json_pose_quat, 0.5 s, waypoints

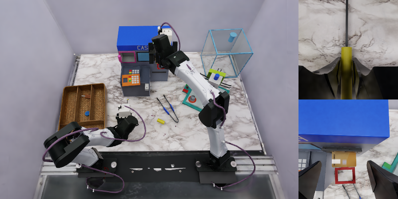R 496 -35 278, 86 4 -52, 5 -100 0, 81. L 244 163 22, 84 2 -55, 3 -100 2, 18. Camera -160 21 979, 49 1 -87, 0 -100 -1
{"right": {"position": [0.496, -0.035, 0.278], "rotation": [0.010, -0.871, -0.021, -0.492], "gripper": 0.081}, "left": {"position": [0.244, 0.163, 0.022], "rotation": [0.000, 0.880, 0.019, 0.475], "gripper": 0.018}}

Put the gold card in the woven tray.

{"right": {"rotation": [0.012, -0.871, -0.022, -0.492]}, "left": {"position": [0.243, 0.165, 0.021], "rotation": [-0.001, 0.882, 0.017, 0.471], "gripper": 0.040}}
